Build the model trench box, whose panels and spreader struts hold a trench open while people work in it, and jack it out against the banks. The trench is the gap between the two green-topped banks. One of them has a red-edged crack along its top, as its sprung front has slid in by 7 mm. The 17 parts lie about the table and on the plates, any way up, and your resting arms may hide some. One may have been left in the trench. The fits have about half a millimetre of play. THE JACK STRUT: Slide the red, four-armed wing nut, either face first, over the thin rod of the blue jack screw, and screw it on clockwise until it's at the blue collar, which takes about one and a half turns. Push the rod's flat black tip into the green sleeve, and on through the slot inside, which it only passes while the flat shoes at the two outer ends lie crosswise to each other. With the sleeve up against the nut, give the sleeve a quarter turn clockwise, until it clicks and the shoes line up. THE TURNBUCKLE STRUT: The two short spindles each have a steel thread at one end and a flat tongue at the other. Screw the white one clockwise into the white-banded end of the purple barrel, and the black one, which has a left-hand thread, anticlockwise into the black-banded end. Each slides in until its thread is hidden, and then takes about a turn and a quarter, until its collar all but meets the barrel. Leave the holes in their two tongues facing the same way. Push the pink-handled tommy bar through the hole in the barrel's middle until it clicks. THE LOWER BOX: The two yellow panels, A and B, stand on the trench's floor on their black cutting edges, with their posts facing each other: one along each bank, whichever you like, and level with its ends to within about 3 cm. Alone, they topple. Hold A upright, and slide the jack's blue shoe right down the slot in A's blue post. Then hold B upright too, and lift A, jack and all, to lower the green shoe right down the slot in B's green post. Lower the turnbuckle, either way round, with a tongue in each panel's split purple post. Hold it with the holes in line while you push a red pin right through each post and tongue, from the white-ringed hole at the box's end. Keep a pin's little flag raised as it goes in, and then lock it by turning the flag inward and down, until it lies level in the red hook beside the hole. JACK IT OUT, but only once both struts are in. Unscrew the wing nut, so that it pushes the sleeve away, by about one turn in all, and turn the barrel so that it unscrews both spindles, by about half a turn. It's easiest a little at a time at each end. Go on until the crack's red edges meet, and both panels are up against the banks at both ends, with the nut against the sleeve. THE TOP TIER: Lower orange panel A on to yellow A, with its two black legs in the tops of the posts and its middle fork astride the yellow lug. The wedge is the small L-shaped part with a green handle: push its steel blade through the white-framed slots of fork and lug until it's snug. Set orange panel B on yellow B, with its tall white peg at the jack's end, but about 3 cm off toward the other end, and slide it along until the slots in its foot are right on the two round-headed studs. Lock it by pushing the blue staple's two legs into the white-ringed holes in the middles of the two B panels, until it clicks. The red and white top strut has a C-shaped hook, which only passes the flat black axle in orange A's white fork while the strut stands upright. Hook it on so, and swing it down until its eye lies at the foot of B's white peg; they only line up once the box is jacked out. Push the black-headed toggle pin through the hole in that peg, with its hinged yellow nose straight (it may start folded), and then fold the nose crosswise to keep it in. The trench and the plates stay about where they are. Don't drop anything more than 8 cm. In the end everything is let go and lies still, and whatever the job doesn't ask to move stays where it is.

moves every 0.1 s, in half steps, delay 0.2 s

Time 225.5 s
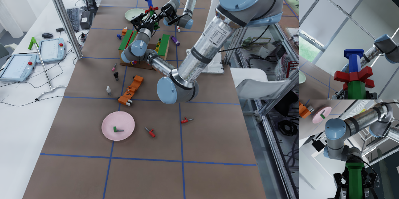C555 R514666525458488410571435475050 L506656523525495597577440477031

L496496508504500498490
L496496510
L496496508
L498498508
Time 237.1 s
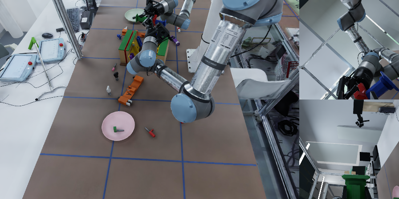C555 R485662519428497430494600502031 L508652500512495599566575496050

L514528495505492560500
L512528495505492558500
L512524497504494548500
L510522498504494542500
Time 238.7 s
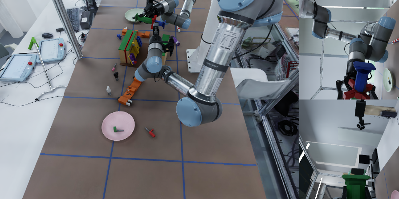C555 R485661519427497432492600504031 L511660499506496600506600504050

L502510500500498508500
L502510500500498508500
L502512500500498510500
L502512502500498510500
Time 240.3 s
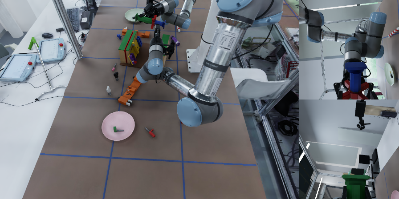C555 R485661519427497432492600504031 L512664499505495600492600505050

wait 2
L501498512
L501498524
L500498534
L500498540
L500498542
L500498536
L501498532
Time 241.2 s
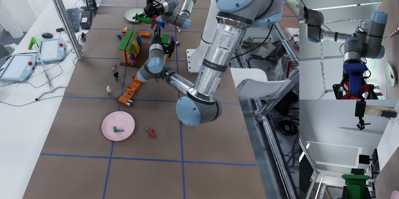C555 R485661519427497432492600504031 L512664502505496600493600505050

L501498530
L501498528
L501498528
L501498526
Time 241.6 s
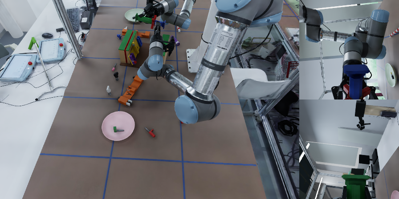C555 R485661519427497432492600504031 L512664506505496600493600505050

L499498524
L499498522
L499498520
L501498516
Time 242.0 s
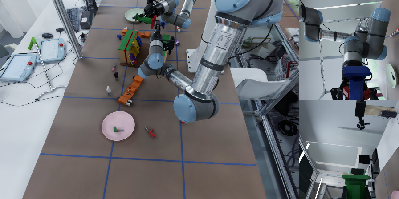C555 R485661519427497432492600504031 L512664508505496600493600505050

L501498514502502500500
L501498514
L501498512
L501498512
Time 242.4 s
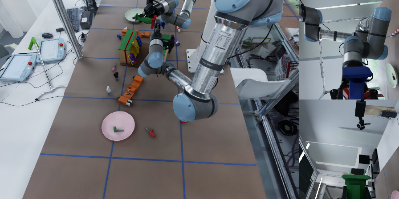C555 R485661519427497432492600504031 L512663510505495600493600505050

L501498512
L500498510
L500498510
L500500510
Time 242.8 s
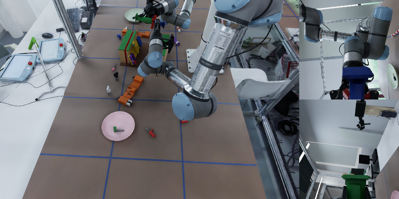C555 R485661519427497432492600504031 L512663512505495600493600506050

L500500508
L500500508
L500498510
L500498510
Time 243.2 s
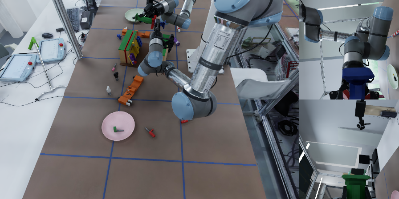C555 R485661519427497432492600504031 L512663513506495600493600506050

L500498510
L500498508
L500498508
L498500508
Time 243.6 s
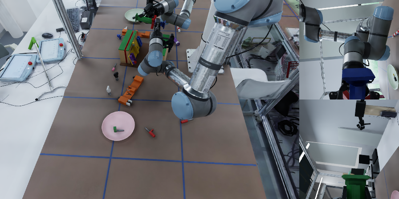C555 R485661519427497432492600504031 L512663513506495600493600506050

L498500506500500502460
L498500502500500502460
L500500500500500500460
hold
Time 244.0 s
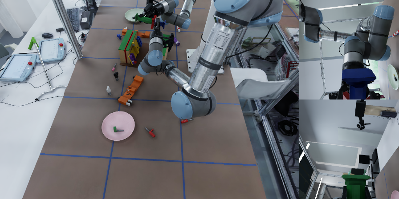C555 R485661519427497432492600504031 L512663515506495600493600506050

L500500500500500500460
L500500500500500500473
L500500500500500500474
L500500500500500500474
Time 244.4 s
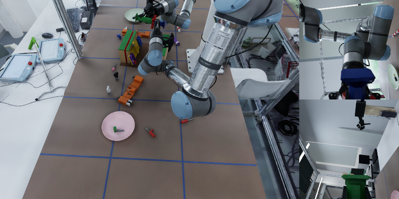C555 R485662519427497432492600504031 L512663515506495600492600506026

L500500500500500500474
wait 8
R500500500500500500519
R500500500500500500519
R500500500500500500519
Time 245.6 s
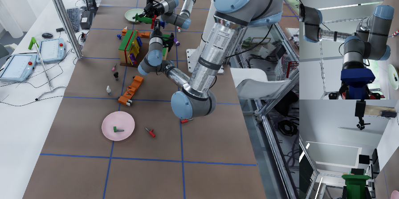C555 R485662519427497432492600504031 L512663515506495600492600506026

R500500500500500500519
R500500500500500500518
hold
hold
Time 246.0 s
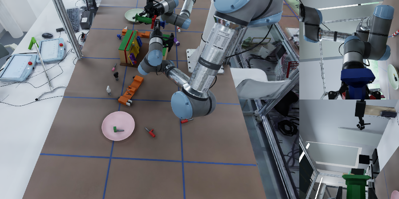C555 R485662519427497432492600504048 L512663515506495600492600506026

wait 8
R508500508
R519500515
R525500521
R531502527
R533502530
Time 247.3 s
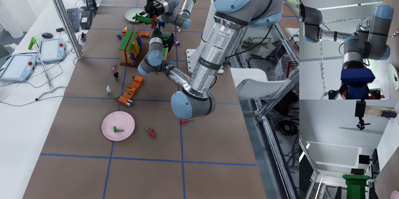C555 R485662519427497432492600504050 L512663515506495600492600506026

R536502532
R538500532
R538500532
R540500532
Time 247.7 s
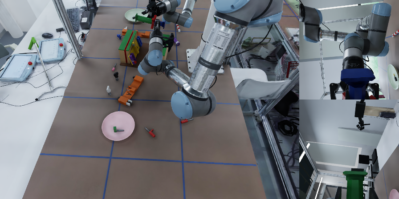C555 R489662523427497432492600505050 L512663515506495600492600506026

R533500528
R525502523504500498490 L499504488
R517506517508500496490 L499508476
R511508514512500493490 L498512466
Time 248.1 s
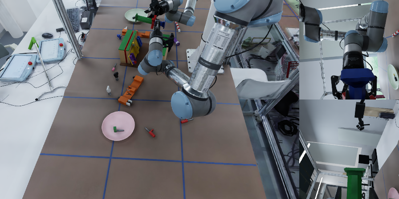C555 R493662527427497432492600505050 L512663515506495600492600506026

R509510512514500491490 L496516458
R506510510514498491500 L494516454
R504510510514498491500 L496516454
R502510510514498491500 L496516452
